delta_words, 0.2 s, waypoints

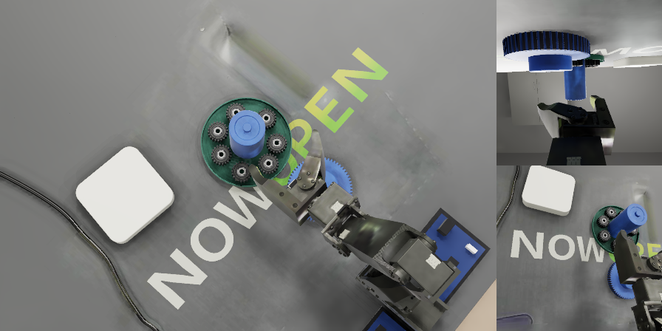R 22 658 132, -69 33 65, -70 -5 -71, 53. Camera 714, 0 98 19, 100 0 0

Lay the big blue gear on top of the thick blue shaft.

R right 19 down 4 near 9 tipnear 14 cw 2 tipright 16 open 1
